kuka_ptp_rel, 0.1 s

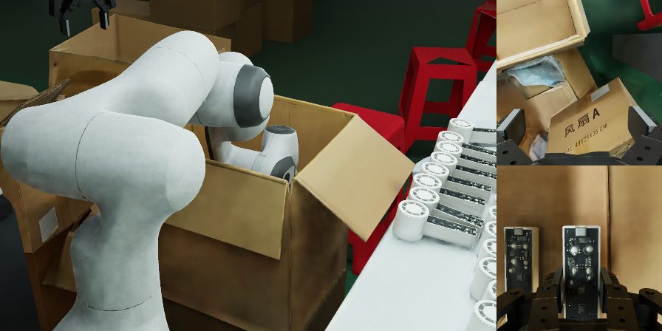R joints 28 82 -3 -68 7 152 142, 618 -21 -232, 3 1 -100, -24 97 0, 26. L joints 0 -41 -1 -153 0 112 44, 325 302 318, -1 1 -100, -100 0 1, 85. Camera -314 -893 688, 60 64 -48, 73 -69 0

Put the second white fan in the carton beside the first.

R: PTP_REL {A1 -0.04, A2 0.60, A3 -0.01, A4 0.86, A5 0.00, A6 -0.27, A7 0.01}
R: GRIP(0.2)
